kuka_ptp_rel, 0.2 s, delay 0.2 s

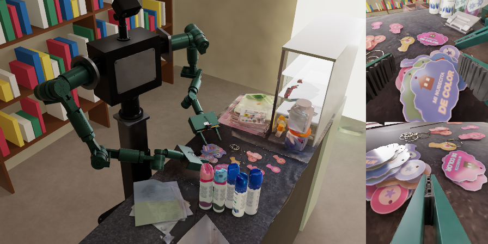R joints -66 94 48 -56 56 25 -50, 419 144 28, 26 82 -51, 95 -30 0, 0. L joints 107 79 -49 -103 60 42 -71, 356 256 67, 84 -29 -46, -32 -95 1, 80. Torso joints 213. Base. Camera 1413 -943 1281, -60 56 -56, 68 73 0

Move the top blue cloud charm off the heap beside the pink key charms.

L: PTP_REL {A1 0.84, A2 0.79, A3 -0.18, A4 0.19, A5 1.47, A6 -0.26, A7 -0.42}
L: GRIP(80.0)
